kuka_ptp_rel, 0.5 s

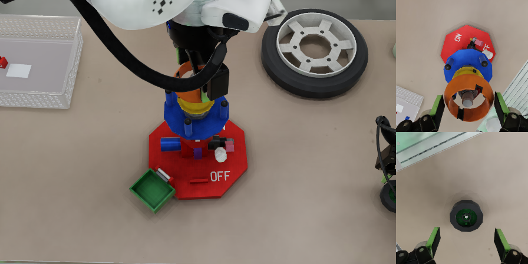R joints 50 -58 -47 -166 -43 113 -116, 296 -375 85, 0 0 -100, 38 93 0, 80. L joints -40 0 -6 -101 1 101 18, 392 7 277, 1 0 -100, -88 -47 -1, 73. Camera -13 -8 861, 47 2 -88, 2 -100 -1

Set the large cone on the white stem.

R: GRIP(80.2)
L: PTP_REL {A1 -0.01, A2 -0.12, A3 0.03, A4 -0.93, A5 -0.01, A6 0.80, A7 0.01}
L: GRIP(33.5)
